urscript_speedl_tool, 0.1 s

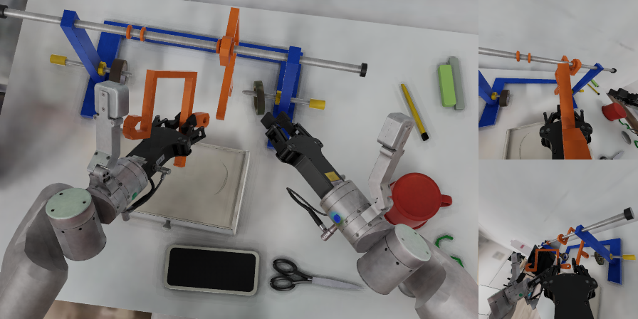R 58 864 285, -57 16 81, 61 74 29, 30. L -87 932 309, 50 47 72, 86 -39 -34, 14. Camera 1100, 0 97 26, 100 0 0

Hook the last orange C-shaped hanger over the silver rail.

speedl(in_tool([0.023, 0.106, -0.013, -0.53, 0.47, 0.90]), a=5) # right
rq_move(147) # right
speedl(in_tool([0.020, -0.193, -0.028, 0.86, -0.73, 0.36]), a=5) # left
rq_move(255) # left
